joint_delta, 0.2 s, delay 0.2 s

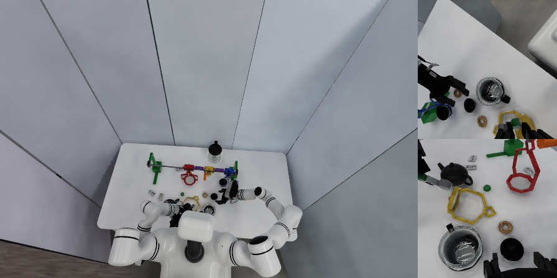R joints 34 88 -140 -61 116 38 -82, 352 -108 63, 17 62 -77, 96 -27 0, 58. L joints 3 -129 104 126 152 99 -63, 237 61 141, 24 -45 -86, -58 64 -50, 13. Camera -103 -35 1409, 54 1 -84, 6 -100 3

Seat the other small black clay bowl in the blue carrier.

R501500502499501501499501 L263499396318409564332487
